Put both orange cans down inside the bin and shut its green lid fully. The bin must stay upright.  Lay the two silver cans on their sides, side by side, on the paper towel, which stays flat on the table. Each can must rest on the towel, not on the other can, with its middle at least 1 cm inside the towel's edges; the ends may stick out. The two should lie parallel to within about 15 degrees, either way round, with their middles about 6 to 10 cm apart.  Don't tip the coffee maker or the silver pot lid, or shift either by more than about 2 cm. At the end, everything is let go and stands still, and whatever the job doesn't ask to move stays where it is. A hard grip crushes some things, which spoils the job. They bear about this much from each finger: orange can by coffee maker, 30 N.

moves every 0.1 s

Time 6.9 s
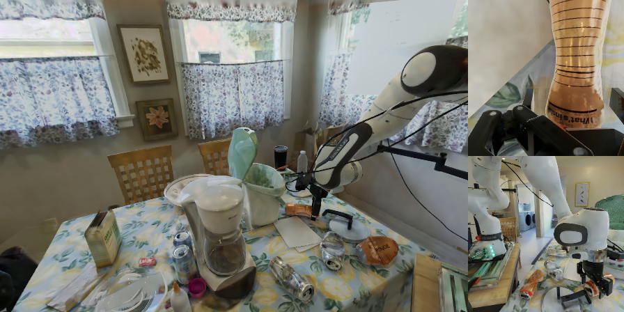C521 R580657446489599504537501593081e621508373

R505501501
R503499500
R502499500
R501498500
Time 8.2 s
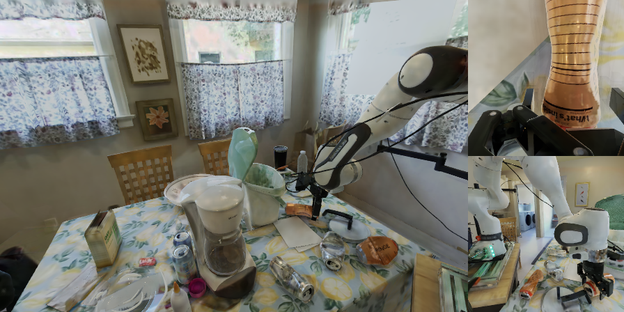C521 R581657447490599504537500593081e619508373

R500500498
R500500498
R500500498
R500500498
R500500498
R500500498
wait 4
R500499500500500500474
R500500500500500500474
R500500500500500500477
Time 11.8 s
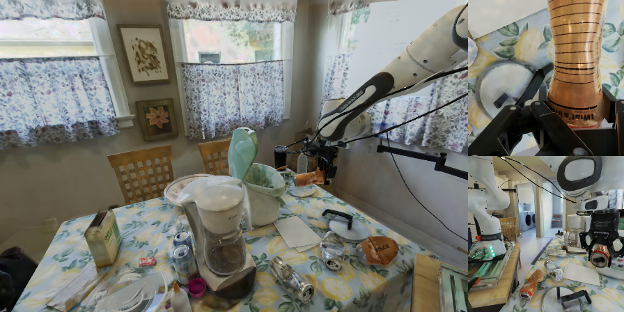C521 R591612451498600502497498600056e624487352

R487430505501453498500
R477439509502452499500
R464451514503452500500
R456460517504452501500
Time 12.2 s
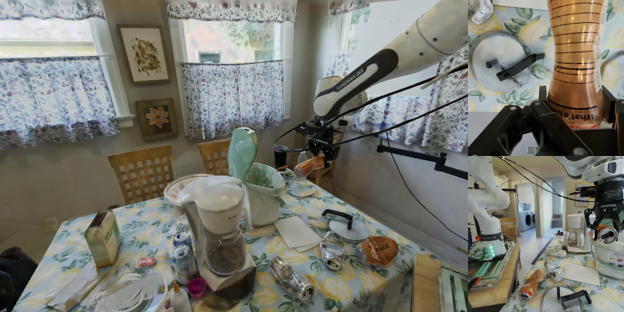C521 R584594453502600505451497587056e621482345

R447470522506452502500
R442477525507452503500
R437483526507452504500
R431487528507452506500
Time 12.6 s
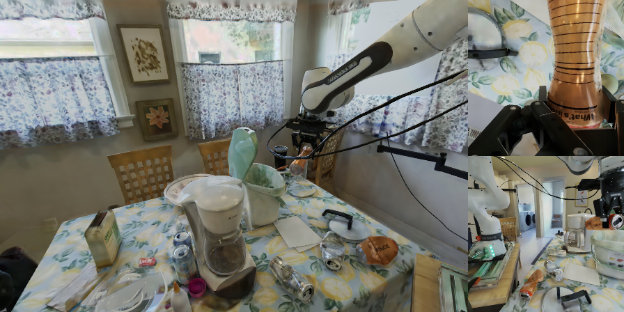C521 R568586455499599511417493555056e619483346

R429491527507452508500
R428494525507452509500
R432496521506456510500
R436497518505459511500
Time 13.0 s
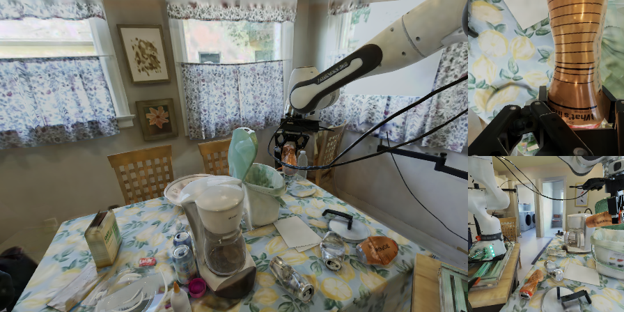C521 R549584457489598514401487511056e619486351

R445497515504466510500
R453497514504471510500
R464497514503478509500
R472497514502484508500
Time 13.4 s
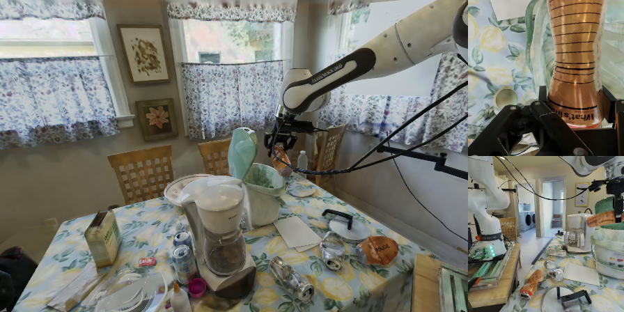C521 R537584457480597512403482484056e620490356

R481497515502490507500
R487497516501494506500
R491497515501496505500
R492496515501497505500
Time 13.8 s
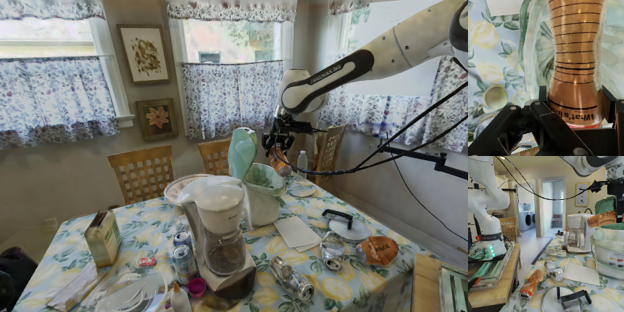C521 R535584457478597511404481479056e620491358

R492496514501497504500
R492496514501497504500
R494497512501498504500
R496499508500499503500
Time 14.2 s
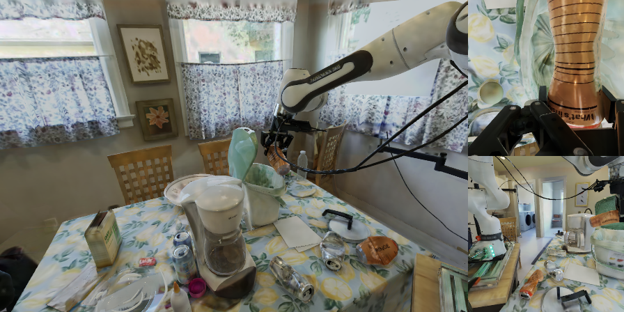C521 R534583460475596511405478477056e620493360

R497500505
R499500502
hold
R501499498
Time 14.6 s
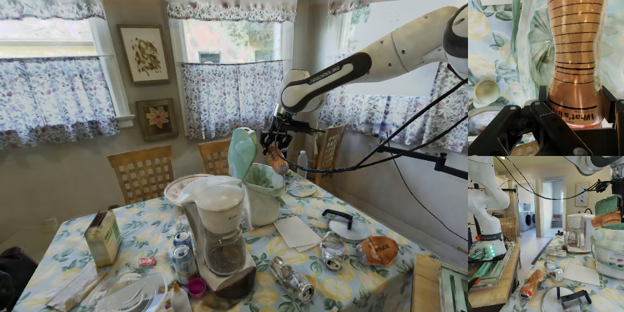C521 R533583461474596511406477477056e621494361

R501499498
R502499498
R502499498
R503500499
R503500499
R503500499
R502500498
R502500498
R502500498
R502500498
R502500498
R502500498
R502500499
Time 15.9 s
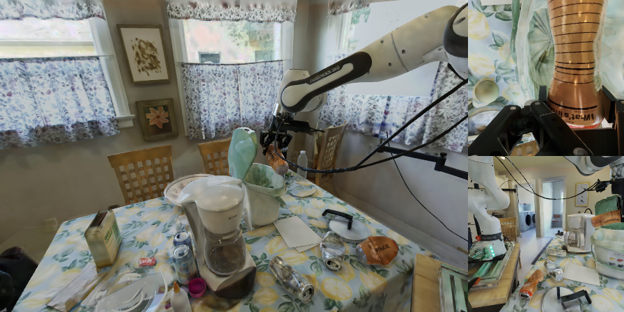C521 R533583460474596511406477476056e621494361

R502500499
R502500500
hold
hold
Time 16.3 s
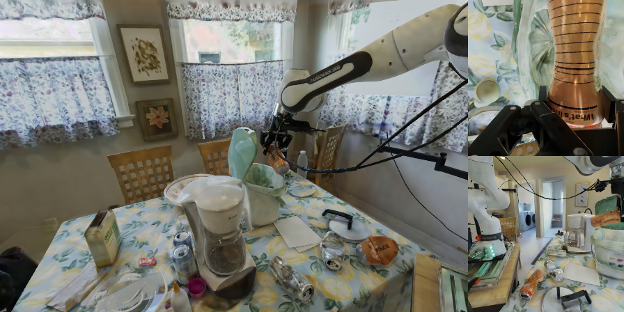C521 R533583460474596511405477477056e621494360

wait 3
R495505507502501502500
R490510514503502503500
R480521526505504506500
R469530535507505508500
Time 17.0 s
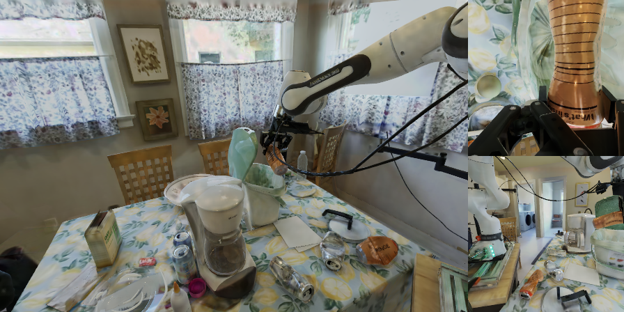C521 R532585464473595516405477479056e620495362

R460544535508503508500
R455553533508502508500
R455560527508501504500
R457563523508502501500
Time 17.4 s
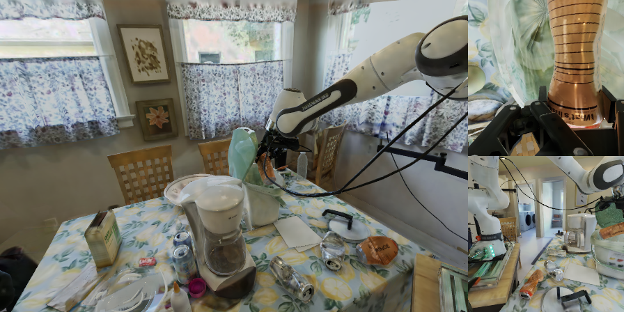C521 R523598471470592526406475479056e615502368

R463563520507503497500
R468561519506505495500
R475558517503505495500
R480556516500506495500
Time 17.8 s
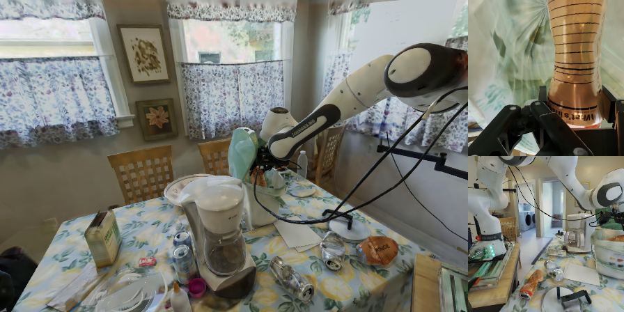C521 R517614474476592532403481482056e605511373

R484553514499505497500
R487553513498504497500
R489551511497503498500
R490548510497502498500
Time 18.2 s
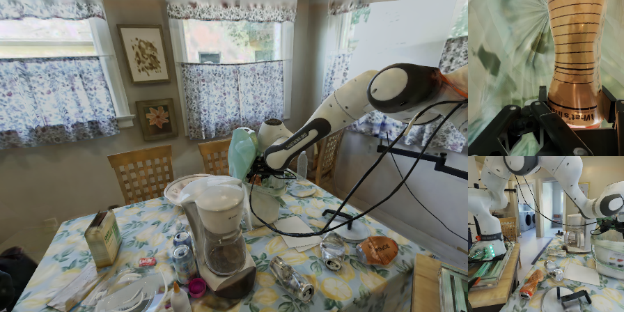C521 R515626476479593532402483487056e600519376

R490543508498502498500
R491539507498502497500
R491533505498501498500
R491528504
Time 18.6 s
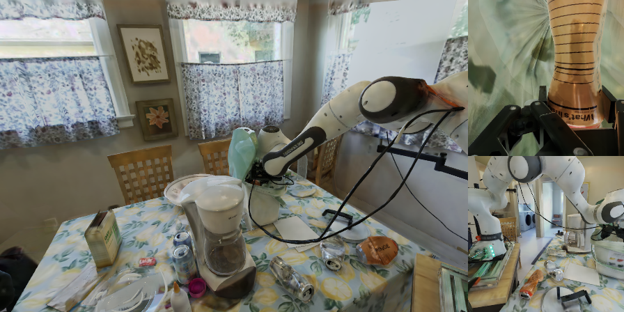C521 R514633477480593531402483488056e598524378

R493523503
R494519502
R495517501
R495516500
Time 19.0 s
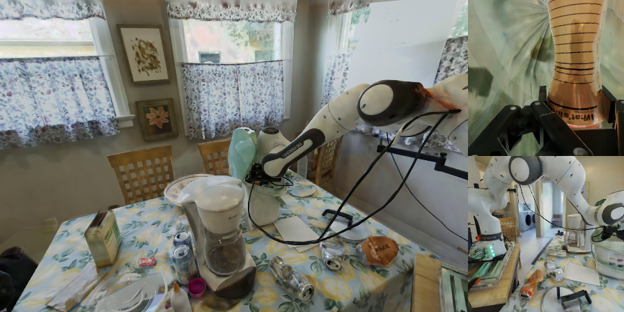C521 R514634478480593531402483489056e597526379

R495516500
R495515500
R496510501
R498505502
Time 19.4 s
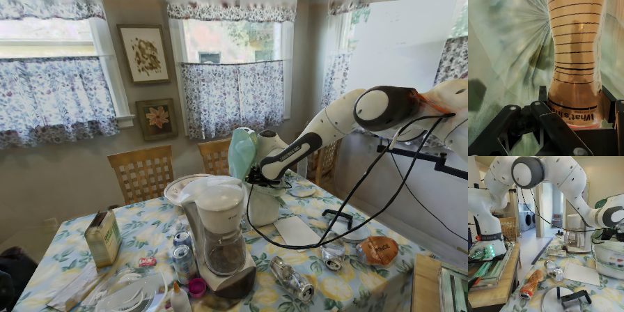C521 R513639477482594530402484489056e596529379

R500500502
R501498501
R501497500
R501498498
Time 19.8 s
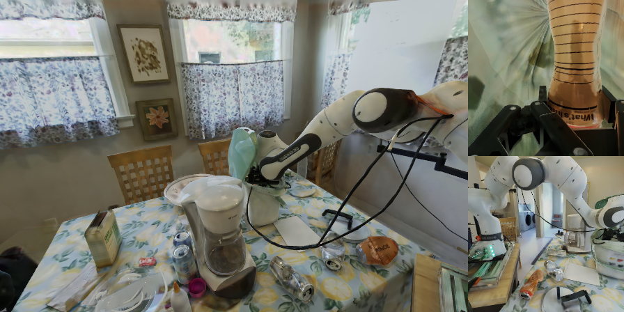C521 R512639478482594530402484489056e595530379

R501499498
R501499497
R501499497
R501499497
R501499497
R501499497
R501499498
R501499498
R501499498
R501499498
R501499498
R501498499
R501498499
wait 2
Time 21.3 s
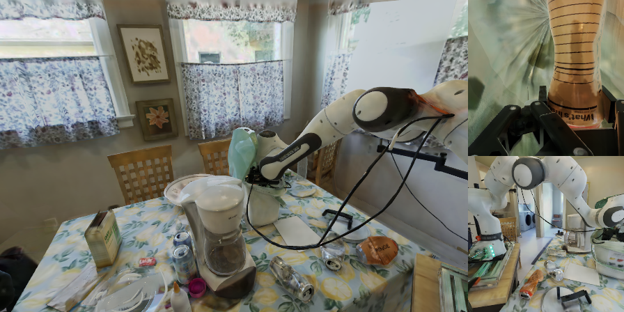C521 R512638478482594530402485488056e595530379

hold
hold
hold
hold
hold
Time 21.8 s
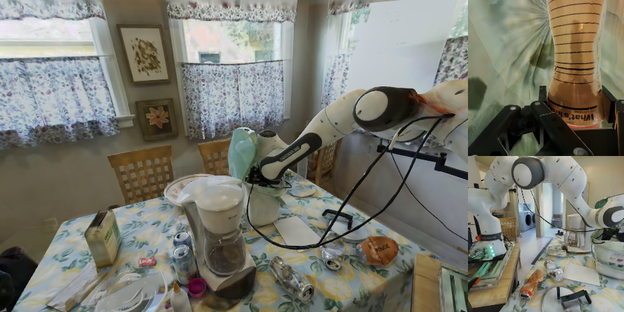C521 R513638478482594530402485489056e596530379

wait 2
R499500500500500500507
R499500500500500500507
R499500500500500500506
hold
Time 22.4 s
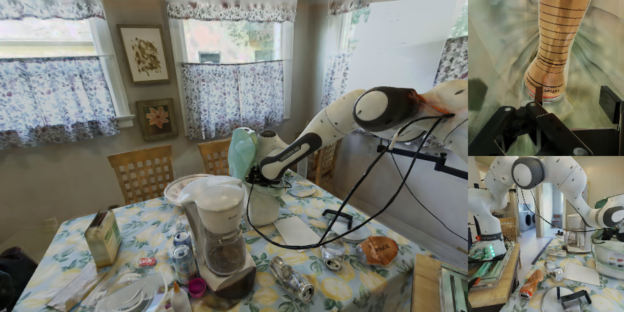C521 R513638478482594530402485489063e596530379

hold
hold
hold
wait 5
R500490499
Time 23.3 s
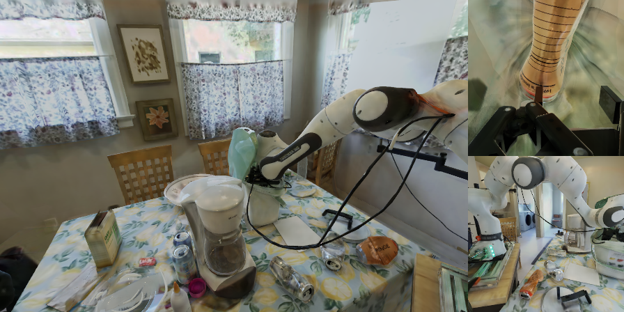C521 R513638478482594530402485489063e596529379

R501480499501500501500
R502467497502499501500
R504458494502498502500
R506449492502496503500
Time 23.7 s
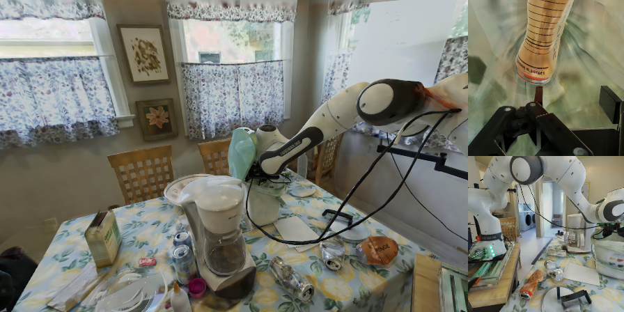C521 R512629479481593532402484487063e597524378

R509445491502495504500
R514438488500493507500
R519434485497491510500
R526434483493492510500
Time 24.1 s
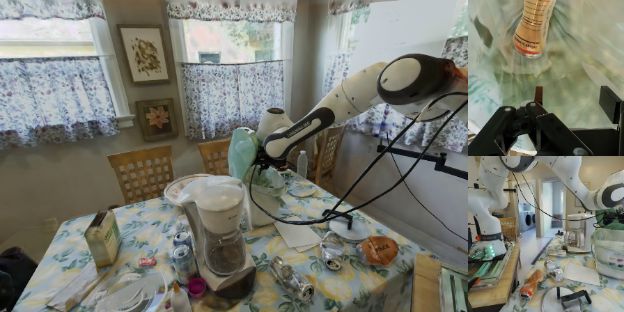C521 R514611477473591531404477482063e605514375

R532437483491494508500
R539447478491499504500
R542456474492503502500
R552471461493509499500
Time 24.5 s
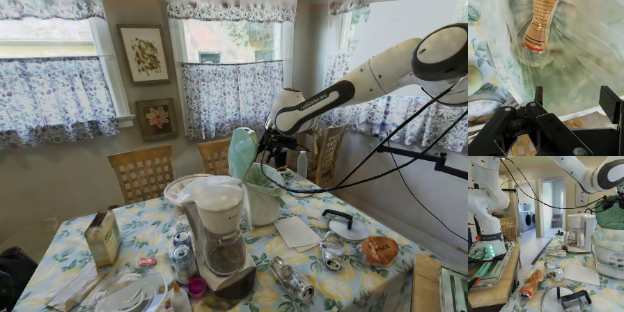C521 R525595472468592523406471484063e617503368

R562481450494514497500
R571490441495518496500
R576493436496521495500
R571494430497524495500
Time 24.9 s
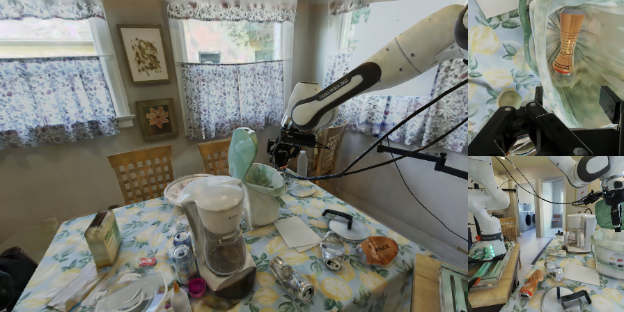C521 R543593456475595520403474500063e622489354

R566494425498526495500
R548493418499528494500
R534492414499528492500
R515492415501527490500
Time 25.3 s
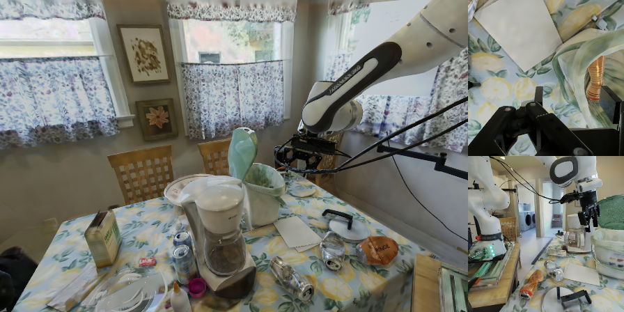C521 R553595430480597514407477528063e614476329

R503489420503525489500
R505489430503525489500
R509492437502526491500
R529503450501527494500
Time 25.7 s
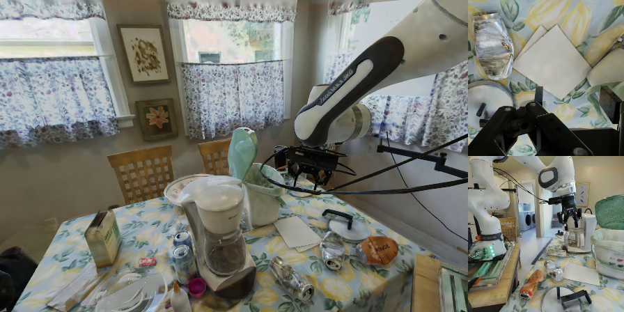C521 R555597406494599514415488551063e597475302

R545512461499527497500
R560520474498526499500
R567526482497524501500
R568529488496522502500
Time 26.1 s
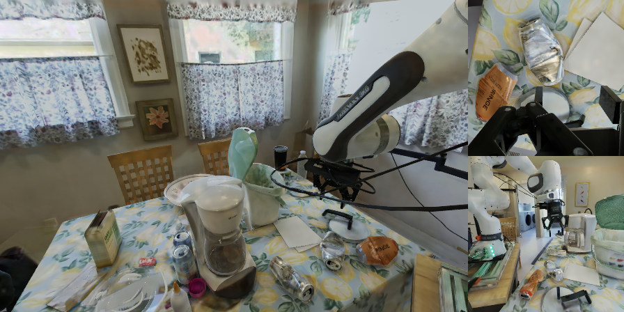C521 R576605394502600510432495573063e593477291

R566531492497521503500
R564531495497521503500
R562533497497521504500
R555532499498519505500
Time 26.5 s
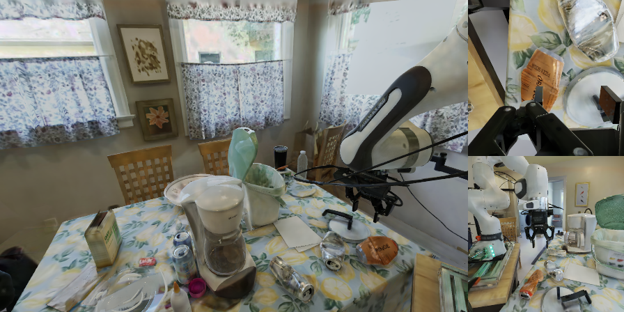C521 R601615388505600504451499587063e595476295

R549531501498517505500
R538527504498513505500
R530523507499510505500
R518516511500507504500
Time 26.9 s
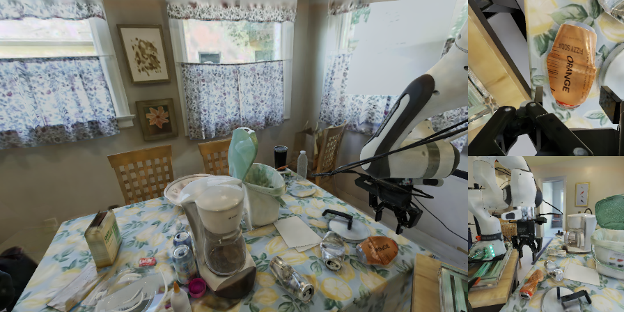C521 R617623384503600499466502594063e599474306

R510512514501504504500
R502507516501502503500
R497503517
R494500518502499502500
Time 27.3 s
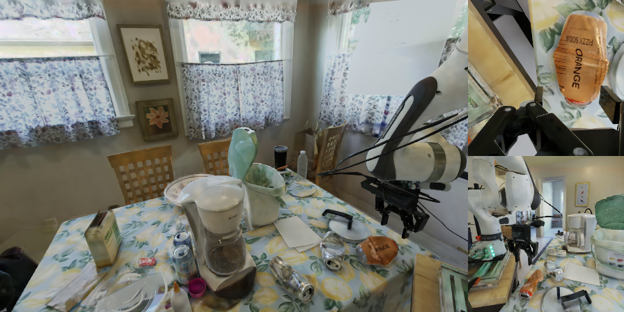C521 R620626383501600497469503595063e603473311

R492498519503499502500
R492498520503498501500
R492498520503498501500
R492499517502499502500
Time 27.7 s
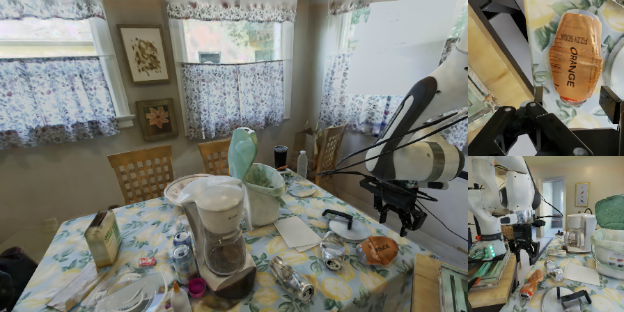C521 R619625386501600499468501595063e604473311

R493500512
R496500506
R499501502
hold
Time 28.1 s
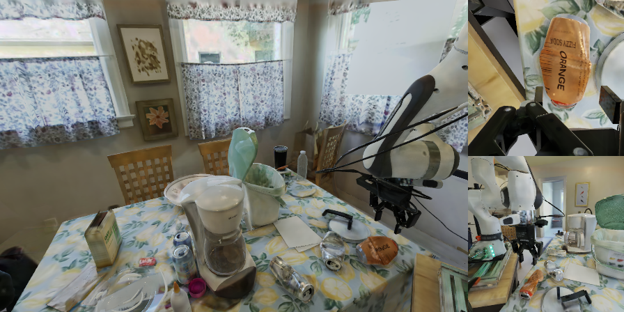C521 R618626388499600500468500595063e605473314

R502500499
R501499499
hold
hold
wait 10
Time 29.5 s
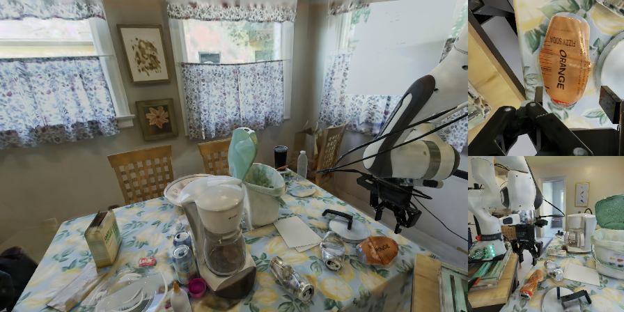C521 R618625388500600500468500595063e605473314

R500500498
R500500498
R500501497
R500501497
R504508500500500497525
R508516504500500494525
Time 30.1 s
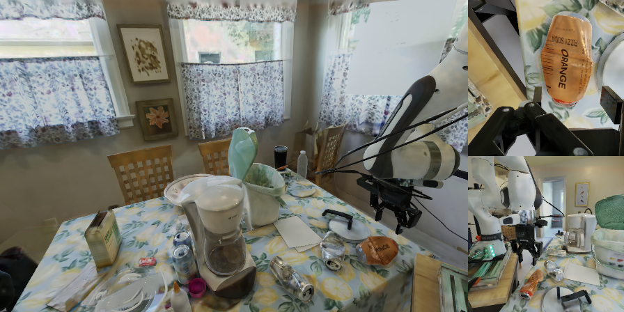C521 R619626388502600500467501595069e606473315

R515531511500501489523
R517546517501502488514
R514557521502502490505e635530586
R512566527503503492500e643543593
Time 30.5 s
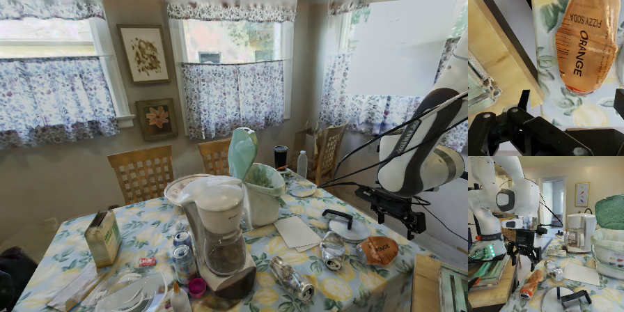C521 R624631386516599496466509594088e610474321

R512573529505503495500e640552594
R517580526505504497500e633562594
R520583521504504498500e620566589
R519584516503504500500e604568583
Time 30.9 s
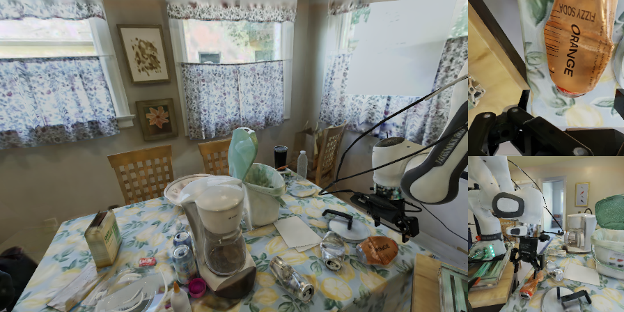C521 R626639391522598500466508594088e632479334

R514578512502504501500e584565572
R507568507500504503500e564557559
R498550505498504504500
R493531504498503505500
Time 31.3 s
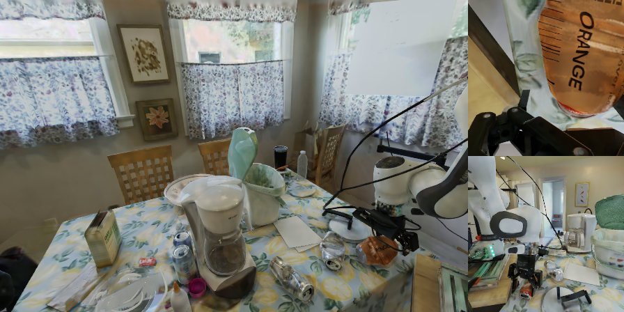C521 R631654392523597500468507594088e648490347

R493518505499502503500
R495511503
R496510500
R496510499
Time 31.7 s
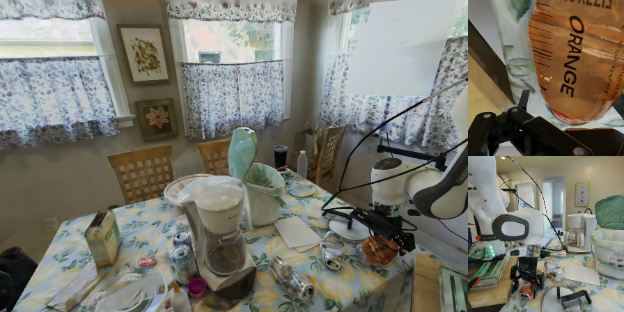C521 R630655394522598500468507595088e650492350

R496509498
R497508499
R498505500
R498502500
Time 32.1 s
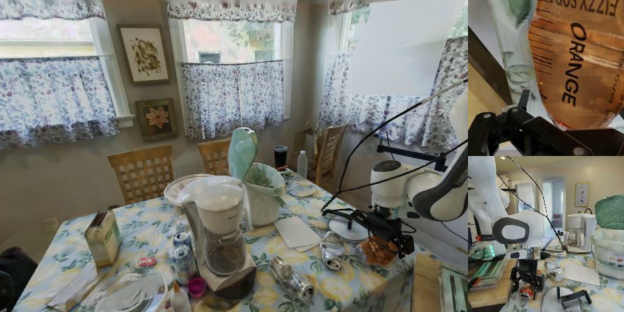C521 R629658393521598499469508595088e651494351

hold
hold
R500498500
R500498500
R500498500501500500460
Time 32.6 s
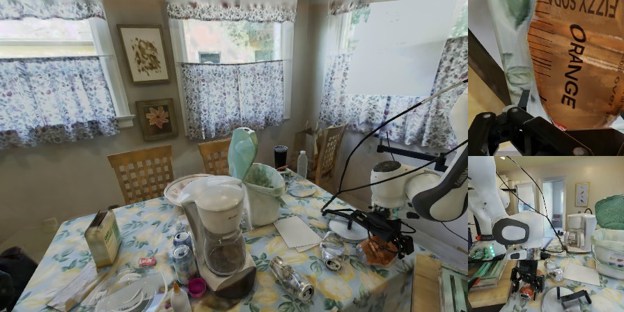C521 R629658393521598499469508595086e651494351

R500498500501500500460
R500498500500500500460
R500498500500500500460
R500498499500500500460
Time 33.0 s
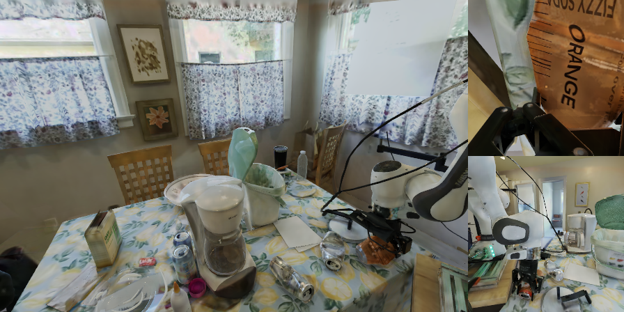C521 R629658394520598500469507595067e651494351

R500498499500500500460
R500498499500500500460
R500498499500500500460
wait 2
R501499499
R501499499
R501499499
R501499498
R501499498
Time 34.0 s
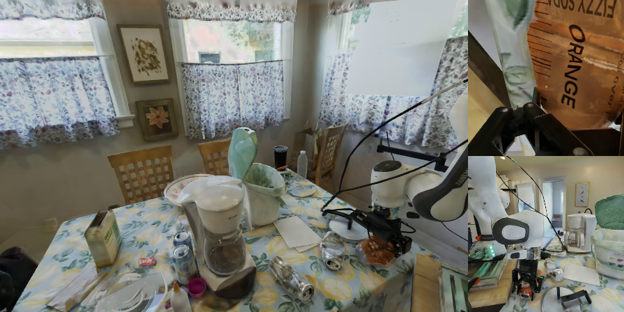C521 R629658394520598500469507595067e651494351

hold
R500489499
R500478500
R497456502500499500490
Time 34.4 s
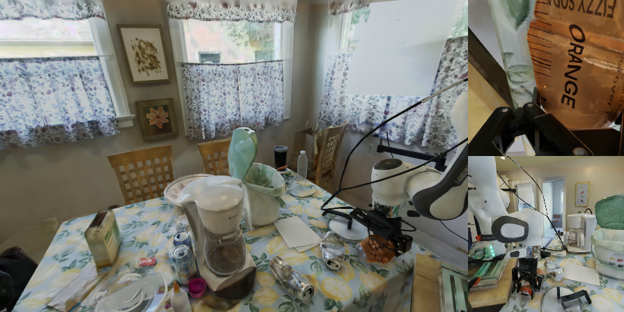C521 R628655394519598499470507595067e648491348

R495437504501496500490
R484425512502490499490
R476421518504484498490
R465429525505477497490
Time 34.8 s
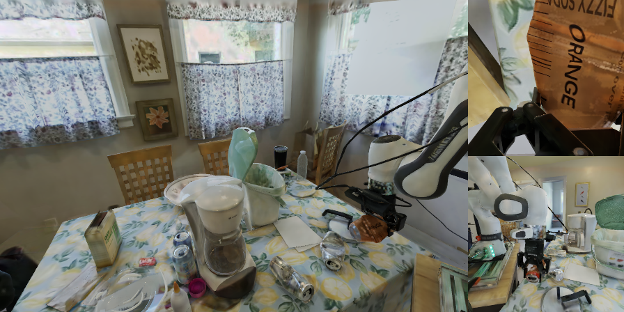C521 R620636400514599502463504593067e634479335

R456438531506472496490e403475445
R448447538507468497490e426487459
R441453543507467499490
R436457547506467501490
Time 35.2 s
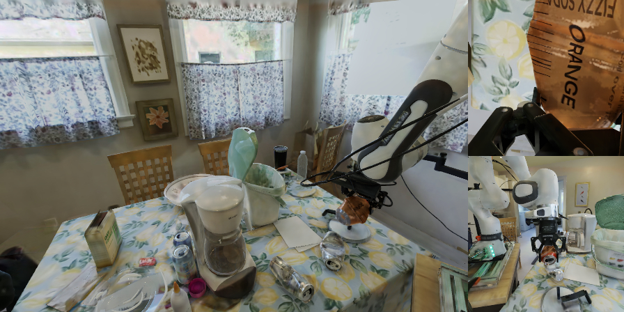C521 R605620410514598513437498578067e612474323

R431460550504467504490
R428462552502467505490
R426464551500468506490
R422465551498468508490
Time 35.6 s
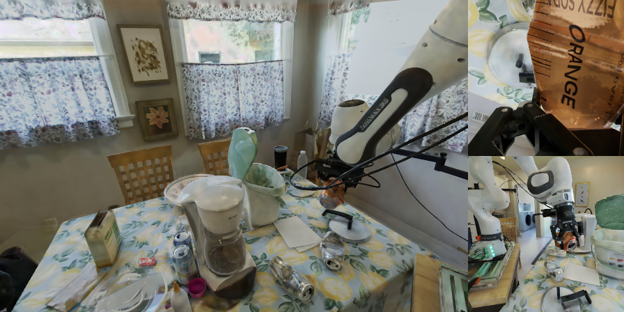C521 R586608424507597524416493554067e610474322

R420466551497468509490
R421467553496467509490
R422468554496467510490
R423469554495467510490e544530572
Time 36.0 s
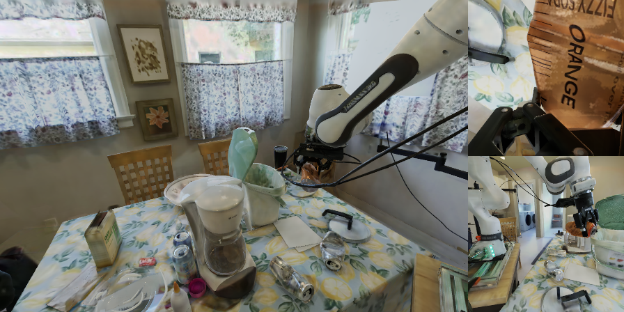C521 R564596438495597525403489524067e617477332

R424470555494468510490e539537576
R431473552494470509490
R438477550494473508490
R451484544494477507490
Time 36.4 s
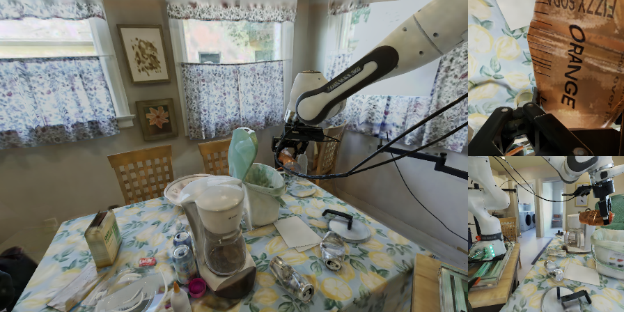C521 R544585450482596521402483495067e623483347

R460490540494481506490
R473496533494486505490
R481500527495490504490
R491504521496494502490
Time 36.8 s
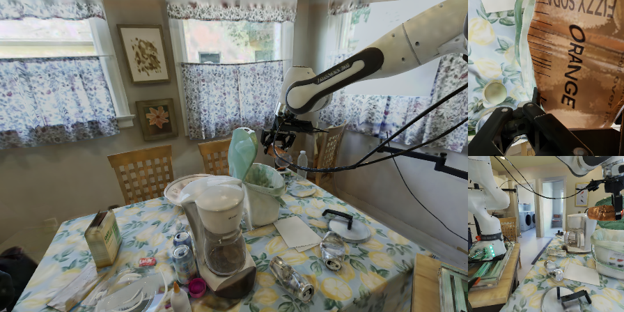C521 R534581456475596515404478481067e624490356

R498506516497496501490
R502507512497498500490
R505507511497499500490
R506507510
